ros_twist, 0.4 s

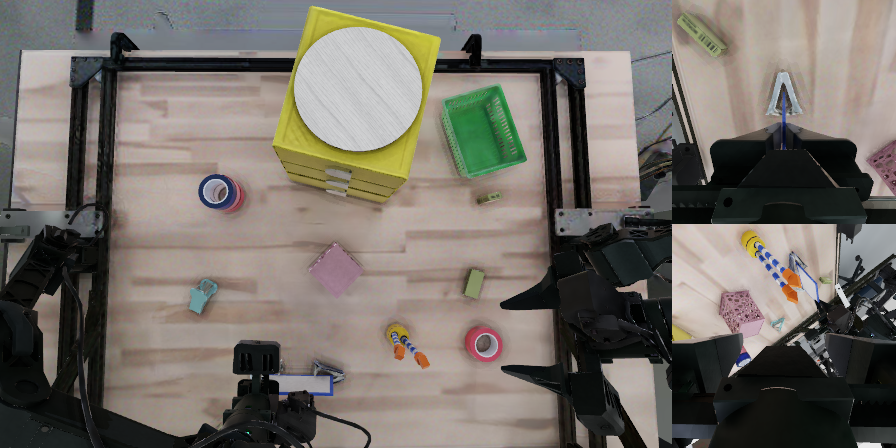R -100 -218 248, -19 74 -65, -80 27 54, 78. L -218 109 100, 0 0 -100, 100 -3 0, 3. Camera 1 3 699, 8 -2 -100, 0 -100 2

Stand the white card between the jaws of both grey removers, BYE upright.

right_twist: {linear: {x: 0.000, y: 0.000, z: 0.000}, angular: {x: 0.00, y: 0.00, z: 0.00}}
right_gripper: {position: 0.079}
left_twist: {linear: {x: 0.001, y: -0.001, z: -0.015}, angular: {x: 0.00, y: 0.00, z: 0.00}}
left_gripper: {position: 0.000}
